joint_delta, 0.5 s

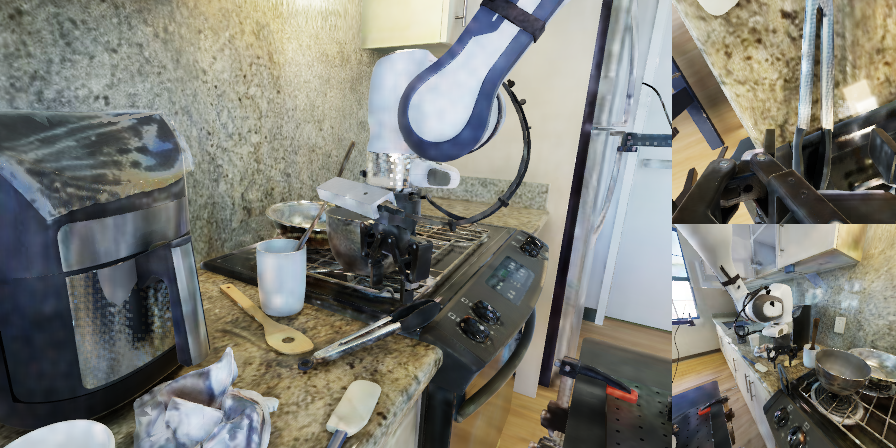R joints -15 2 15 -146 -4 148 117, 458 2 91, 0 -1 -100, 90 -43 1, 70. Camera 209 551 355, 52 -81 -25, -84 -55 2

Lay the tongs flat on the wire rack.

R502588495514450565545500
